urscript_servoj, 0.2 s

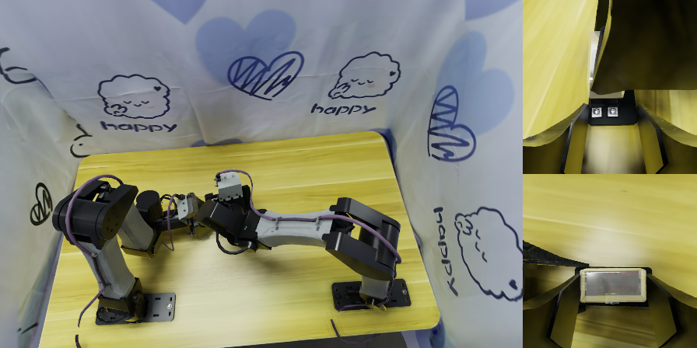R joints 67 108 63 -5 41 40, 255 59 56, 80 20 -57, 22 -97 -4, 66. L joints -13 113 14 79 65 20, 239 103 17, 19 -97 -15, -98 -19 -2, 50. Camera -82 -22 870, 47 -2 -88, -5 -100 -1
servoj([1.1727, 1.8803, 1.1069, -0.0859, 0.7155, 0.7019]) # right
rq_move(62) # right
servoj([-0.2231, 1.9775, 0.2426, 1.3706, 1.1295, 0.3497]) # left
rq_move(108) # left

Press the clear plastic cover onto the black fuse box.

servoj([1.1746, 1.8870, 1.1052, -0.0860, 0.7269, 0.7198]) # right
rq_move(182) # right
servoj([-0.2180, 1.9616, 0.2413, 1.3204, 1.1133, 0.3658]) # left
rq_move(232) # left
